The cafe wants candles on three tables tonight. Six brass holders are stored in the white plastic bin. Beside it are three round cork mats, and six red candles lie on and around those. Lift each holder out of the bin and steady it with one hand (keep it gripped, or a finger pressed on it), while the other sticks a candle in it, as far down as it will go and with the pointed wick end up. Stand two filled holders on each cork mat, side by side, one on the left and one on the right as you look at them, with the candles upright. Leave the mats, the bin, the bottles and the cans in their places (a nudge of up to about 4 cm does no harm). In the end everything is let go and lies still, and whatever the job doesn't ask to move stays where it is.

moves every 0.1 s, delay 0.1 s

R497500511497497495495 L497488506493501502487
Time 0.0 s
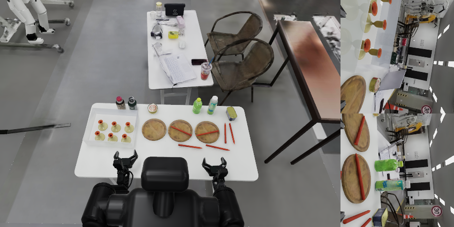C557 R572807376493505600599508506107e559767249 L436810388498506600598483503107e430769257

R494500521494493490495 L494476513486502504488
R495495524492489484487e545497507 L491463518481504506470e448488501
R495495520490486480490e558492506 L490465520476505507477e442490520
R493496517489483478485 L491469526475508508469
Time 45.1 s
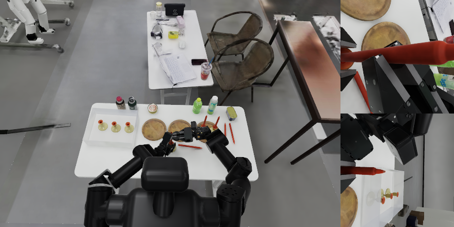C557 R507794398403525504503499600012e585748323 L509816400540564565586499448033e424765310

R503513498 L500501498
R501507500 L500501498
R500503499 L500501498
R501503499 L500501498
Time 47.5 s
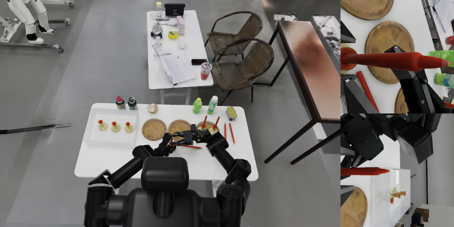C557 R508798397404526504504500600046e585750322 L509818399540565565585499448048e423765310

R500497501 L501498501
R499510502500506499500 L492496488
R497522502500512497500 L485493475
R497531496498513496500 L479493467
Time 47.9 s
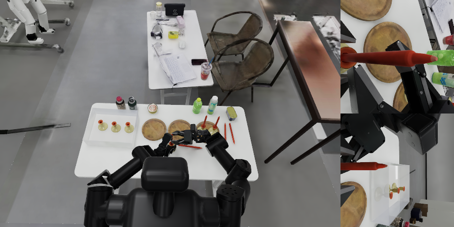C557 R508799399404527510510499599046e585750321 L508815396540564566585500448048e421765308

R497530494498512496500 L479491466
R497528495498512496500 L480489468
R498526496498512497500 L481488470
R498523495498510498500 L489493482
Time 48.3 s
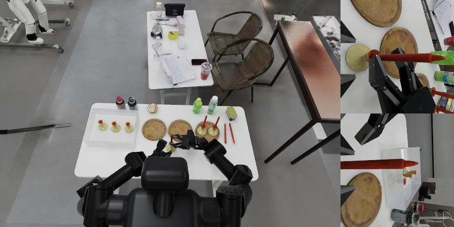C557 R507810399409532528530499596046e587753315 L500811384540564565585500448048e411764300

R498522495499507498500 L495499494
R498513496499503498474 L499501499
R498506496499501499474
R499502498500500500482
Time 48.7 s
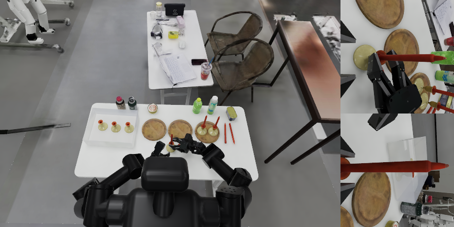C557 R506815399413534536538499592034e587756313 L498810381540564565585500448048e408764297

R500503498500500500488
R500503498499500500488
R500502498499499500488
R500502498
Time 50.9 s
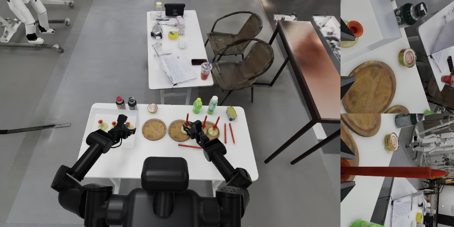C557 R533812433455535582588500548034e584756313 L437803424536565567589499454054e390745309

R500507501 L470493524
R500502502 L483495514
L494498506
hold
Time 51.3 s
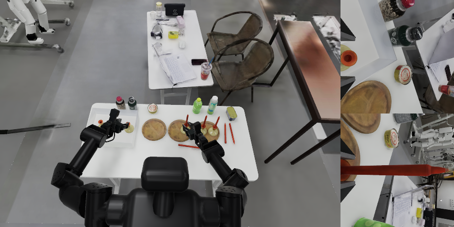C557 R533813433456533583589500547034e582758313 L429801430535564568589499455054e390744312

hold
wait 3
R501500500499500500517
R501500500499500500517
R500498500500500500513
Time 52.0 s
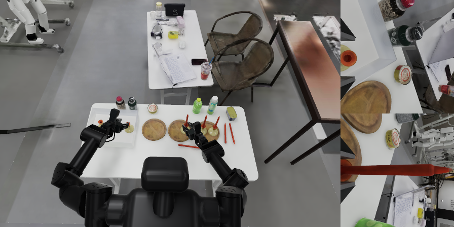C557 R533814433457535583588499547046e582758313 L429801430535564568589499455054e390743313

R499496501
R499497501
hold
hold
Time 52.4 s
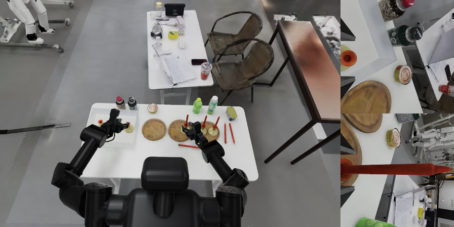C557 R533814433456535583588499547048e583757312 L429801430535564568589499455054e390743313

R507496487
R514493474
R533498464495506498500
R544500462490511497500
R554501464489513496494
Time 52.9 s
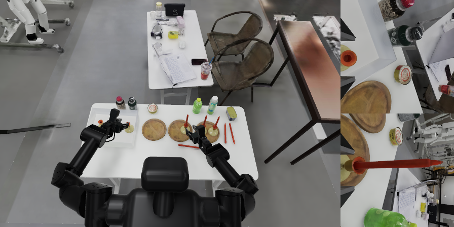C557 R544811422464541584592501539048e595755303 L429801430535564568589499455054e390743313

R558502468488514496494
R563504476487515495492
R564502484488514495495e521485483
R566501494488514495494e514488492
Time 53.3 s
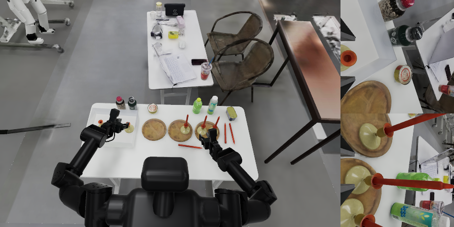C557 R569813412484557581598500519041e607748294 L429801430535564568589499455054e390743313

R568502500488516496500
R565500508489516496495
R562499513489515495500
R550497515490514496500
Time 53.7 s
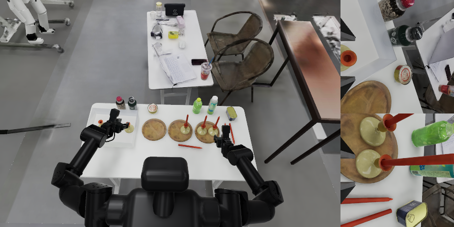C557 R595815412505572570600496497035e610745296 L429801430535564568589499455054e390743313

R538495515491513497500
R518496510495507499500
R505496506
hold
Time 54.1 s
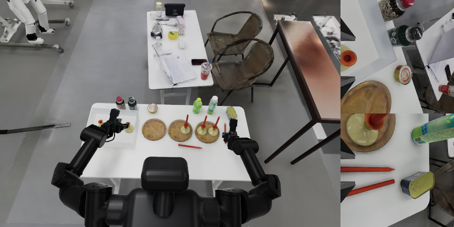C557 R605814415514576563599492487035e609743302 L429801430535564568589499455054e390744313

hold
hold
R501511510 L503508506
R502521519 L506515512
R501523523501500500493 L508516511499500500496
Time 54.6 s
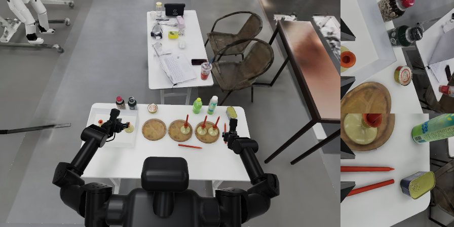C557 R605817417514577563599493487035e607744305 L430803431535564568589500455054e392744314

R501520522501500500493 L507512510
R502518520500500499492 L505512509500500500494
R502517519500500499495 L505514508
R502514517 L503516505
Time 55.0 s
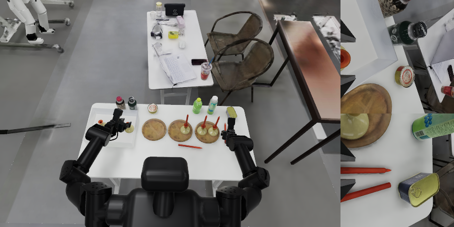C557 R606827426514576563599492487026e598746315 L432810436535565568589500455048e397746318

R502513514 L502516503
R502510511 L501514501
R501507509 L501512500
R500503505500500500475 L500506500500500500472
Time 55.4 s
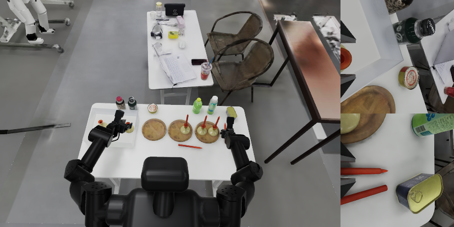C557 R607831430514576563599492487025e592746322 L433815436535565568589500455048e400748320

R500500503500500500475 L500503500500500500472
R500500501500500500486 L500500500500500500481
R500500500500500500490 L500500500500499500487
R500500500500500500490 L500500500500500500487
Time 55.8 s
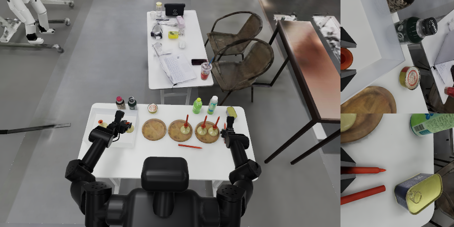C557 R607831431514576563599493487011e590745323 L433816437534565568589500455033e401748320

R500500500500500499490 L500500499500500499487
hold
hold
hold
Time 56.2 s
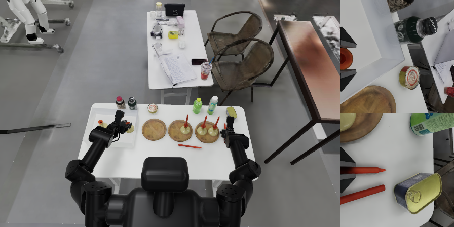C557 R607831431515576563599492487011e593745320 L433816436535564568589499455033e400747320

hold
R499483498503497503490 L500480500
R498465497507494506490 L500460500
R498456478512490508490 L500438503502508500490
R490459459514488510490 L500430503502515501490
R486468443513487510490 L511436499502517501490
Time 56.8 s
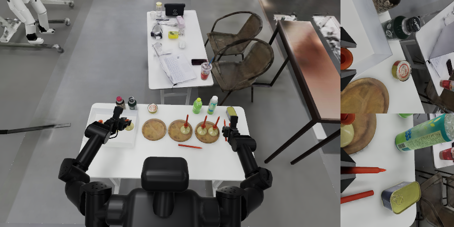C557 R603816428500568574600503497011e604744309 L434800435540565564586498448033e395743319

R484473439513486510490 L526447494502518501490
R480473440513486510490 L545470484501519501490
R477472443512487510490 L555484481501519501490
R470467450512487511490e515479459 L561493477500519500490
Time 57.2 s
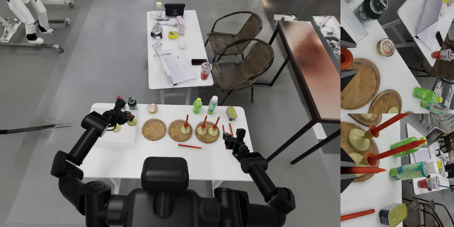C557 R595801406475548584597517519011e618737283 L446783430555565553570499428033e391736322

R466465456513487511490e509483467 L562493477501519500490
R462462463514487511490 L562492477501520500490
R460462467513487511490 L562492477501520499490
R457459473513487511490 L562491478501519499490e521505516
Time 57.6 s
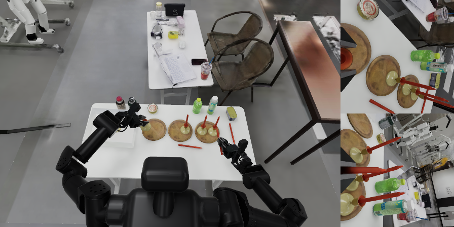C557 R577783389450521584586527544011e622731271 L474781419569565534545499411033e396736327

R455457477514487511490 L562492477501519500490
R454455481515487512490 L564491476500520500490
R454455482515487512490 L563491476500520500490
R453454485515487512490 L557492480501519500490
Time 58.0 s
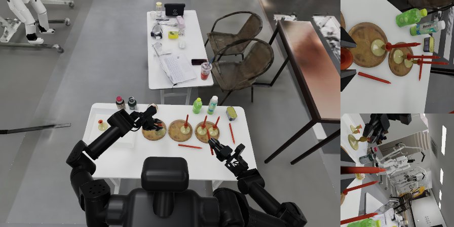C557 R561767381435498576573528563011e621733268 L495779410574565516522499402033e404737333

R453452487515487512490 L552493481501519500490
R452452495515487512490 L541494486501514500490
R450452502516487512490e471541518 L533495489501509500490
R453460523516487512490e457550537 L517497495500504500490
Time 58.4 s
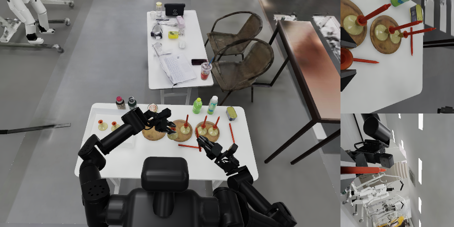C557 R538747376423470556552522583011e611746274 L515777402576565498499499400033e415736340

R459467540516487513490 L506498498
R467479554516488513490
R472488559516488513490
R473502545515489512490
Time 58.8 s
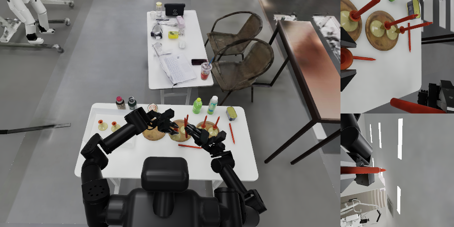C557 R524741393422446531531510595011e590760294 L517777401576565497497499400033e417736340

R472510528514489511490
R476515515507494506490
R481512511
R492506504
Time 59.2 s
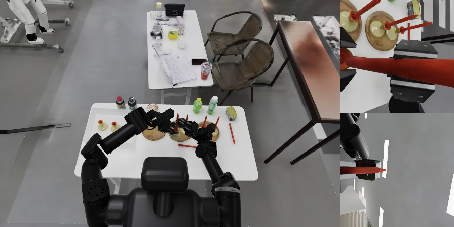C557 R515745400425436517521501598011e570762312 L517777401576565497497499400033e417736341

R497502502
R500499501
R501499501
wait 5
R503504500501500501490
R506507500501500502490
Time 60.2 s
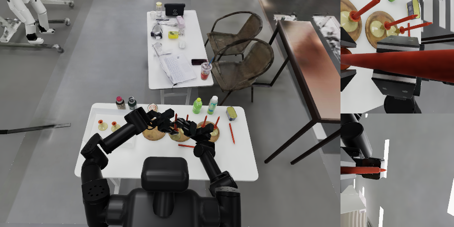C557 R514747400425436516521500598011e567762314 L517777401576565497497499400033e417736341

R504508501
R502507501
R500507501
R500507501
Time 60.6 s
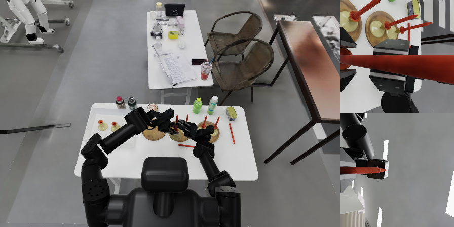C557 R515750400426435516521500598011e566762315 L517777401576565497497499400033e417736341

R500508501500504501490e501498502
R501508501500508501490e502501498
R498511499499508499490
R499511498499508499490
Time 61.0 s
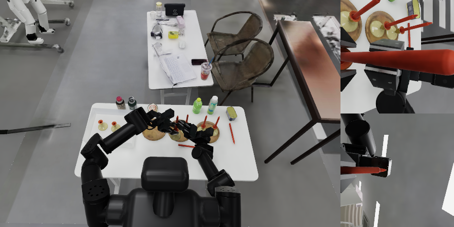C557 R515752401428434521528499596011e565762315 L517777401576565497497499400033e417736341

R499511498499507500490
R499513499499506500490
R500515500498504500490 L501498500
R501516500497502500490 L502498500
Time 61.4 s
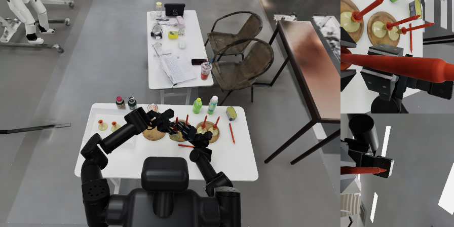C557 R515754400430433526537498593011e563763313 L516778401576565498498499400033e416736340

R502513501e501498503 L503496499
R501503500e503498503
R498502500 L499502501
hold
